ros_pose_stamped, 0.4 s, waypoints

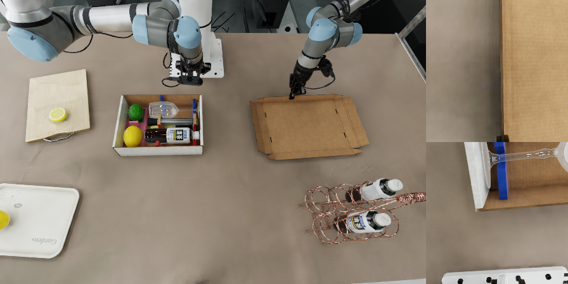R 213 -11 123, -39 4 -92, -11 -99 0, 26. L 281 424 45, 17 1 -99, 99 3 17, 4. Camera 855 -9 799, -43 7 -90, 6 100 5
right_pose: {position: {x: 0.2127, y: -0.0107, z: 0.1232}, orientation: {x: -0.978, y: 0.055, z: 0.201, w: 0.010}}
right_gripper: {position: 0.0265}
left_pose: {position: {x: 0.2812, y: 0.4240, z: 0.0445}, orientation: {x: 0.693, y: 0.716, z: 0.062, w: 0.057}}
left_gripper: {position: 0.0037}

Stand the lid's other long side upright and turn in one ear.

right_pose: {position: {x: 0.1807, y: 0.0927, z: 0.0920}, orientation: {x: -0.970, y: 0.010, z: 0.244, w: 0.001}}
right_gripper: {position: 0.0262}
left_pose: {position: {x: 0.2222, y: 0.3214, z: 0.0451}, orientation: {x: 0.708, y: 0.705, z: 0.025, w: 0.026}}
left_gripper: {position: 0.0002}
